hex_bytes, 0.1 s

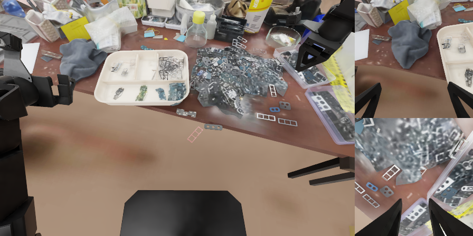R 359 314 358, -1 100 1, 71 0 70, 39. L -322 299 282, -9 55 83, 99 16 0, 99. Base. Camera 408, 0 87 50, 100 0 0

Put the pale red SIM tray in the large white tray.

82576B8138017EF7239A380080080080080080002C800800800
